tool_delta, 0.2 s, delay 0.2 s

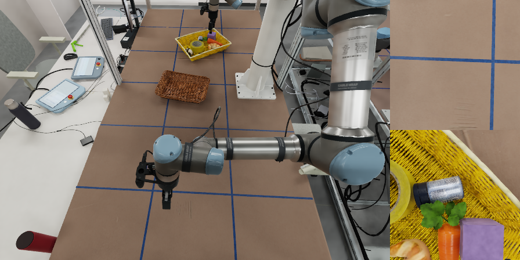R 134 886 1648, 0 100 6, 30 -6 95, 88. L -110 764 241, -10 99 -8, 0 8 100, 88. Camera 1003, -1 82 58, 100 1 0

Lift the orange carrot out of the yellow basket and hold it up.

R439475483506498507500
